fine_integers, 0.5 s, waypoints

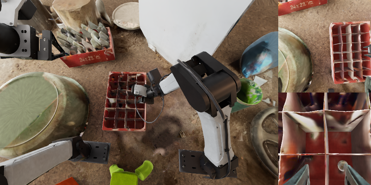R 295 44 119, -5 63 -77, 100 6 -1, 44. L 267 297 534, 45 0 -89, 1 -100 0, 98. Camera 55 -2 789, 38 7 -92, 8 -100 -4
29480,4438,11883,-17627,-18630,-6208,4416,26749,29701,53419,-30529,-70,-7276,9820

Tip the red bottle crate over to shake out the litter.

29607,5198,10728,-17751,-18610,-6151,4322,26752,29701,53426,-30528,-70,-7281,9820
